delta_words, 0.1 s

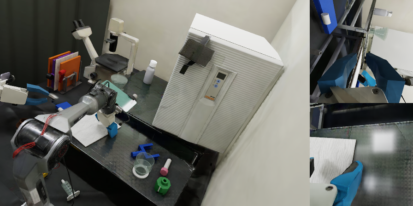R -31 612 734, 7 83 56, 85 25 -47, 65. L -322 612 835, 89 16 43, 7 -97 21, 18. Camera 786, 15 51 85, 96 -29 0

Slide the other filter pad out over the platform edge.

R left 21 down 2 away 10 tipleft 1 open 1 L right 0 tipaway 0 open 1
